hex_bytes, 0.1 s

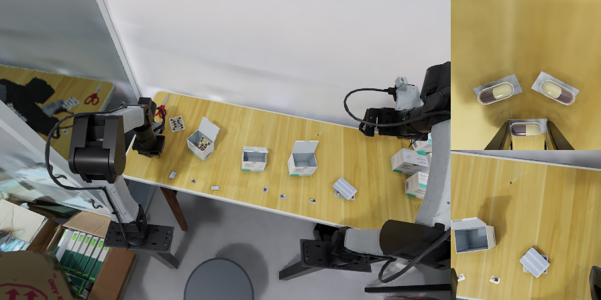R 426 552 396, 2 89 46, 100 2 -8, 98. L -247 849 473, 0 100 0, 100 0 -10, 25. Camera 862, 2 86 51, 100 -2 0

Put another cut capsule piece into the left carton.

80080080080080080000080C82D7047E181D858C33
